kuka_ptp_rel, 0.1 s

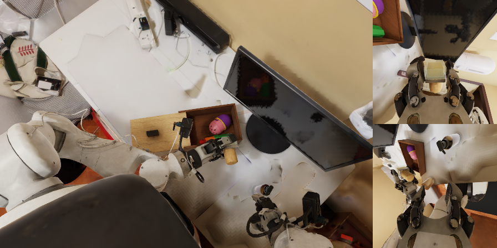R joints 45 -38 -50 -122 93 35 10, 350 -115 238, 14 46 -88, -36 -80 -48, 53. L joints 80 -61 -34 -117 -30 4 50, 412 65 202, 96 -18 -20, 22 7 97, 47. Camera 200 -2 1041, 17 22 -96, 79 -61 0

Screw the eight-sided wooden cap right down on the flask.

R: GRIP(53.8)
L: PTP_REL {A1 -0.23, A2 0.69, A3 0.12, A4 0.06, A5 1.43, A6 0.25, A7 0.29}
L: GRIP(4.5)
